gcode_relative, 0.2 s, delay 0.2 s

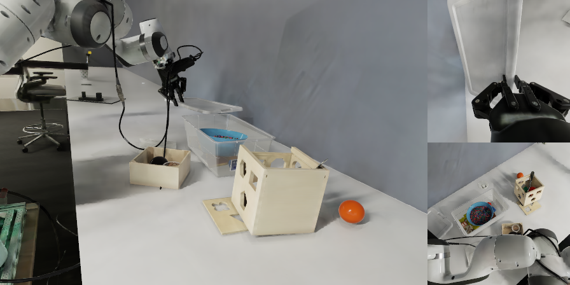R 641 560 122, 38 9 -92, -90 -21 -39, 28. Camera 208 -636 356, 44 85 -31, 90 -44 5

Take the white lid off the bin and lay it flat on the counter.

G91 G1 X0.3 Y-0.1 Z-23.5 A0.1 B0.4 C0.1 S0.5
